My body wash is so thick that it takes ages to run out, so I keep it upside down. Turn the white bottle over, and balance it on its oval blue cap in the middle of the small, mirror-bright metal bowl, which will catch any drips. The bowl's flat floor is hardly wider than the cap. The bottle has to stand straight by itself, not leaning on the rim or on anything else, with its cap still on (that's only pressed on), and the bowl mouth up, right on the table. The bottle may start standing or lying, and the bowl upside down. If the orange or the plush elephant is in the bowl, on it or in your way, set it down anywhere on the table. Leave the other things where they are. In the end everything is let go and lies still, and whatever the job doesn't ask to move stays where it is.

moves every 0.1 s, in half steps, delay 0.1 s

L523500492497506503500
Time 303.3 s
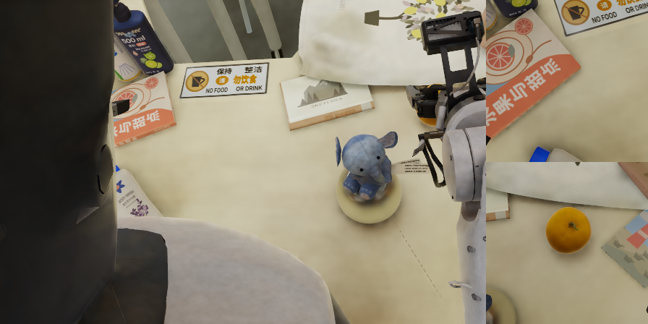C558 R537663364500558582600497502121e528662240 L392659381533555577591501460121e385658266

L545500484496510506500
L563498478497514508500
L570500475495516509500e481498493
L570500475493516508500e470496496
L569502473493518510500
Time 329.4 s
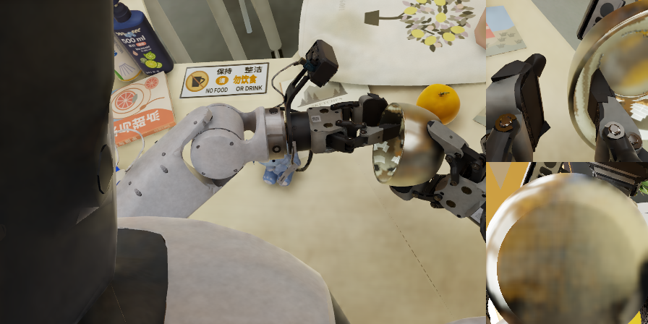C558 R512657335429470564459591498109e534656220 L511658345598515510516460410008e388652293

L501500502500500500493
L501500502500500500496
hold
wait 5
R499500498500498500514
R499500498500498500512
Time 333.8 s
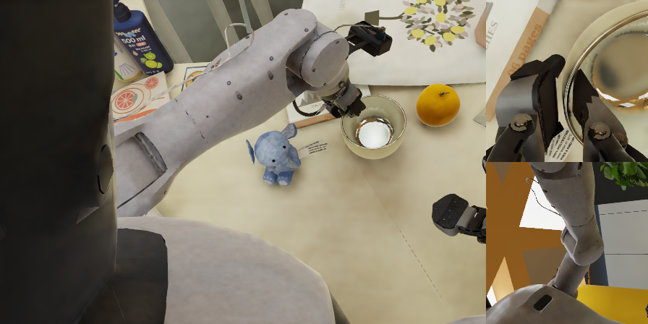C558 R525662324429469564459591499120e551644213 L500697376520596521565503424005e424624318

L495514502
L495514502
L498516501
L499516498
L499510498
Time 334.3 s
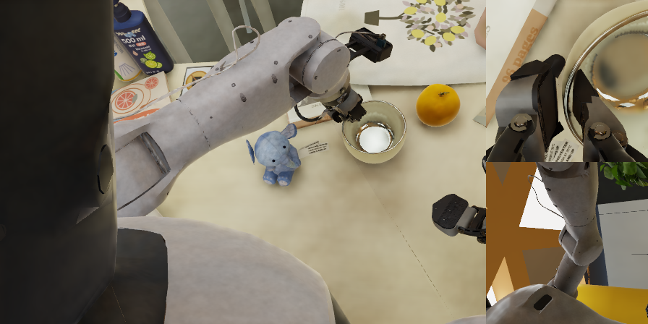C558 R525662323429470563460591498120e554643213 L499700377519596522565504424005e425623318

Re512492503 L497506499
Re512492503 L497504499
L497504499
L497504499
L497504499
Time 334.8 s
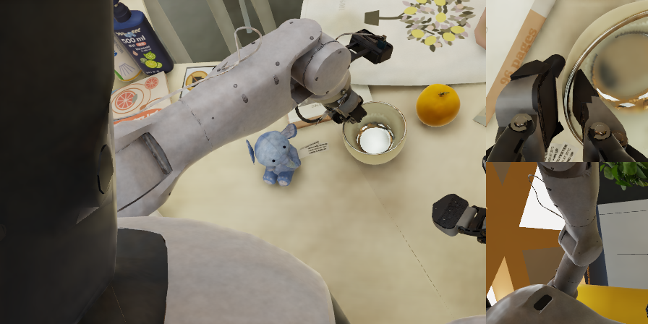C558 R525662323429470563459591498120e555642213 L500700377519596522565504424005e426623317

L497504499
L497504499
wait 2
L497502499498500501531
L497502499498500501531
L502498499500500500523
L504496500499500498506
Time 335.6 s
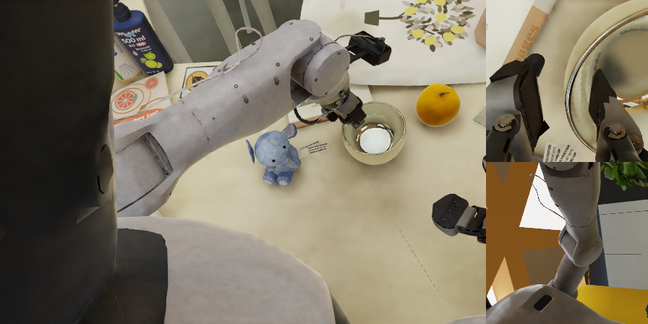C558 R525662323429470563459591498120e555642213 L499701376519596522565505424034e426623317

L504496500
hold
hold
hold
hold
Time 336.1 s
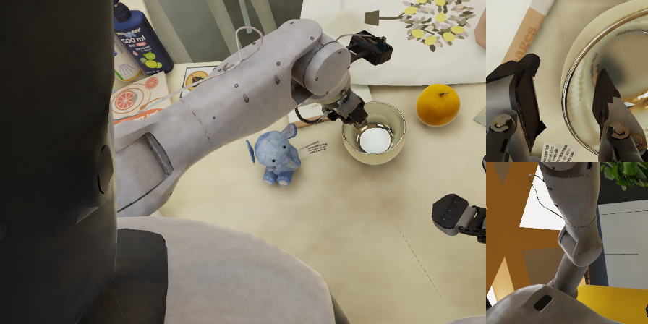C558 R525662323429470563459591498120e555642213 L499701376519596521565504424035e425623318

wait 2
L500474500
L500450500
L487430499504508500500
L471424493507514501500
L449448488510522502500
L437474482511528504500
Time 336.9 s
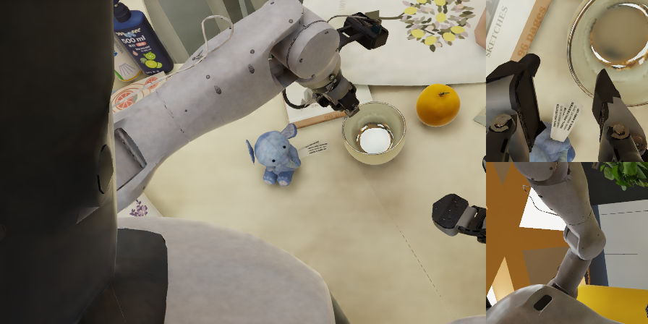C558 R525662323429470563459591498120e555642213 L495685374521595523557507418035e413624322

L442492483507524506500e423502515
L443492482507524506500e426492516
L435486483510528507500
L441490487507522506500
L442492483507522506500
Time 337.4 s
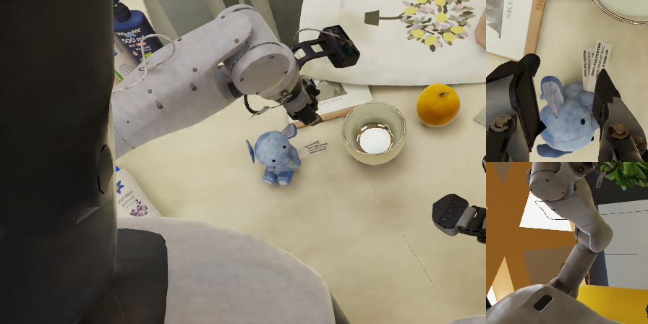C558 R525662323429470563459591498120e555642213 L480682370521595524537515408035e394624325

L434492475505528506500e424476506
L440494479505524506500e432468509
L439492486506524508515
L434492480504528509515
L438494484503522507509
